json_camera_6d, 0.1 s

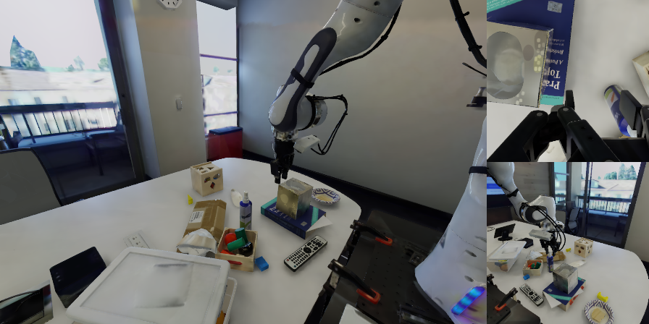R 149 67 762, 0 92 38, -65 29 -71, 50. Camera 590, 0 -93 -37
{"arm": {"position": [0.149, 0.067, 0.762], "rotation": [0.764, 0.246, -0.596, -0.645, 0.294, -0.705], "gripper": 0.050}}

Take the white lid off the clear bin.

{"arm": {"position": [0.090, 0.078, 0.686], "rotation": [0.823, 0.213, -0.526, -0.567, 0.307, -0.764], "gripper": 0.050}}
